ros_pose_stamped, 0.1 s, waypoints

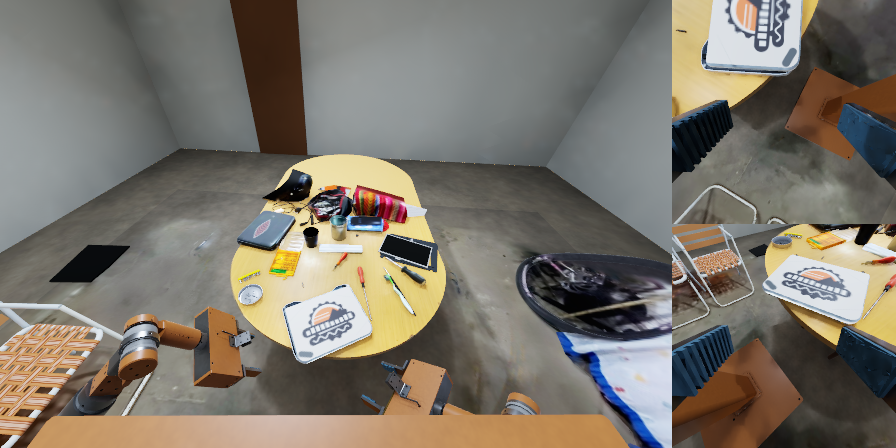R 254 -115 140, 48 61 -63, 78 -63 -1, 88. L 315 218 165, 20 -43 -88, -91 -42 0, 88. Base. Camera 55 -1 820, 78 -1 -63, 0 -100 1
right_pose: {position: {x: 0.2543, y: -0.1149, z: 0.1395}, orientation: {x: -0.815, y: -0.388, z: -0.387, w: 0.190}}
right_gripper: {position: 0.0880}
left_pose: {position: {x: 0.3151, y: 0.2176, z: 0.1647}, orientation: {x: 0.819, y: -0.521, z: 0.203, w: 0.132}}
left_gripper: {position: 0.0880}
base: {forward: 0.0000, left: 0.0000, turn_left: 0.000}

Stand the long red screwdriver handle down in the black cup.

right_pose: {position: {x: 0.2538, y: -0.1146, z: 0.1396}, orientation: {x: -0.815, y: -0.385, z: -0.387, w: 0.192}}
left_pose: {position: {x: 0.3157, y: 0.2180, z: 0.1645}, orientation: {x: 0.819, y: -0.521, z: 0.204, w: 0.131}}
base: {forward: 0.0094, left: -0.0023, turn_left: 0.003}
